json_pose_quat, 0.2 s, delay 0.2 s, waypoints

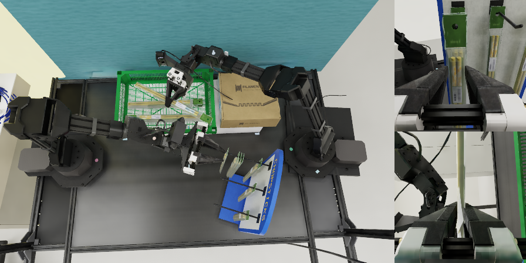R 128 83 233, -84 52 -13, 11 -8 -99, 3. L -66 -76 276, -32 -95 0, -95 32 -1, 21. Camera -251 1 1032, 33 -1 -95, -4 -100 0
{"right": {"position": [0.128, 0.083, 0.233], "rotation": [0.574, -0.658, -0.363, 0.324], "gripper": 0.003}, "left": {"position": [-0.066, -0.076, 0.276], "rotation": [0.571, 0.408, -0.578, 0.416], "gripper": 0.021}}

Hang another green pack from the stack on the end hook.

{"right": {"position": [0.128, 0.083, 0.232], "rotation": [0.576, -0.656, -0.363, 0.326], "gripper": 0.000}, "left": {"position": [-0.069, -0.081, 0.272], "rotation": [0.567, 0.412, -0.579, 0.417], "gripper": 0.000}}
